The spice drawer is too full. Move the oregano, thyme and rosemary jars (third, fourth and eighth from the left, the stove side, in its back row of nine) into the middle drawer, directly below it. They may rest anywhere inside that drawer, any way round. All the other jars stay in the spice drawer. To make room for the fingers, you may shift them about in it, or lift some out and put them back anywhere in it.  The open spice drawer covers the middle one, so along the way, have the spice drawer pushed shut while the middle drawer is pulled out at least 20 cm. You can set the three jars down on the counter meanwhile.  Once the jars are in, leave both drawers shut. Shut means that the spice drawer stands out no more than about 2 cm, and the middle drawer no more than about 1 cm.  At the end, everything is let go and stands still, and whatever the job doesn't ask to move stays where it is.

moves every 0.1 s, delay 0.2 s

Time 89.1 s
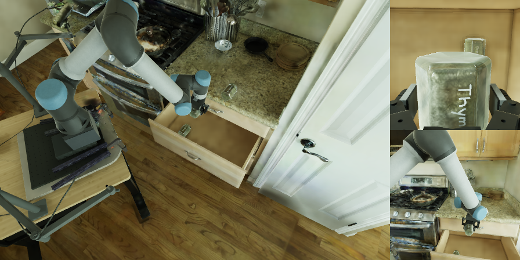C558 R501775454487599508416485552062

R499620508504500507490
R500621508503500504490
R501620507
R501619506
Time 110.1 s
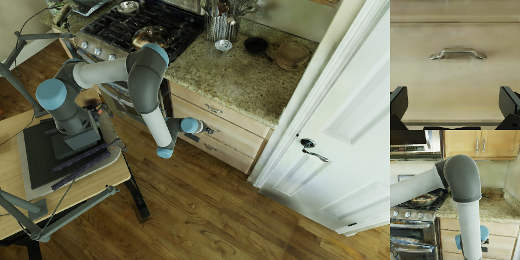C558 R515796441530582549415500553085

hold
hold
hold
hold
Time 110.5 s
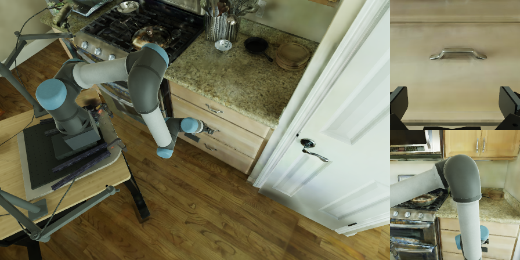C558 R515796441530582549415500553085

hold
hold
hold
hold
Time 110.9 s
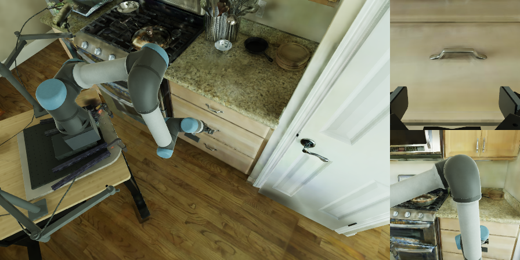C558 R515796441530582549415500553085

done
